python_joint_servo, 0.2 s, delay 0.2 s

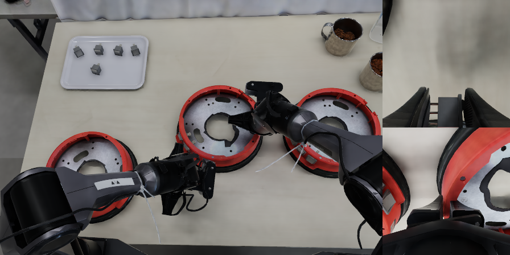R joints 35 110 -64 -16 36 51, 338 -104 63, 27 -2 -96, 5 100 0, 8. L joints -57 101 -48 20 50 26, 187 116 54, 16 22 -96, -98 12 -14, 32. Camera 0 1 853, 38 8 -92, 6 -100 -7
right.servo_j([0.607, 1.916, -1.115, -0.288, 0.635, 0.886])
right.gripper.move(0.008)
left.servo_j([-0.993, 1.764, -0.837, 0.342, 0.869, 0.448])
left.gripper.move(0.032)

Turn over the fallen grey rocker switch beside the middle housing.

right.servo_j([0.618, 1.933, -1.104, -0.286, 0.639, 0.886])
right.gripper.move(0.000)
left.servo_j([-1.070, 1.930, -0.932, 0.334, 1.002, 0.484])
left.gripper.move(0.025)
